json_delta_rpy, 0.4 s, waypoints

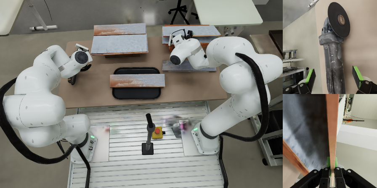R 616 -375 181, 81 -51 -28, 32 -2 95, 9. L 473 461 101, 43 44 -79, -6 -86 -51, 87. Camera -229 18 1069, 42 -1 -91, -6 -100 -2

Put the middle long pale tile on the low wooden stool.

{"right": {"position": {"x": 0.0, "y": 0.0, "z": -2.0}, "rotation": {"roll": -0.2, "pitch": -0.8, "yaw": 0.0}, "grip": 0.00}, "left": {"position": {"x": -0.3, "y": 0.4, "z": -0.3}}}
